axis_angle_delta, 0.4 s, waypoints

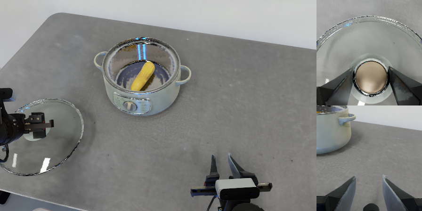R 277 -106 100, 93 25 -28, 27 -96 3, 33. L 255 382 110, 55 18 -82, 31 -95 0, 46. Camera 65 1 604, 54 13 -83, 23 -97 0

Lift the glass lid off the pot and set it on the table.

right position: 0.1 0.1 0.8; rotation: 0.78 -0.62 0.02 2.2; gripper: 3.4
left position: -0.2 0.4 -1.2; rotation: -0.28 -0.40 0.87 0.6; gripper: 0.0
